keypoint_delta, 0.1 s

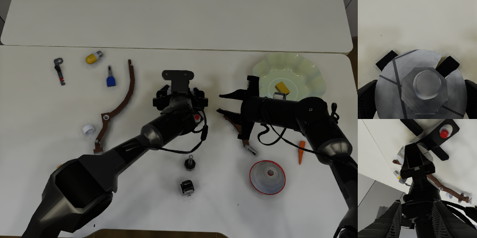R 112 677 315, -65 63 43, -15 45 -88, 27. L 5 787 393, 1 77 63, 100 0 -1, 78. Camera 863, 0 93 38, 100 0 0

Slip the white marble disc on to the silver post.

R500500500500498504499502496 L500513501462499500545501500
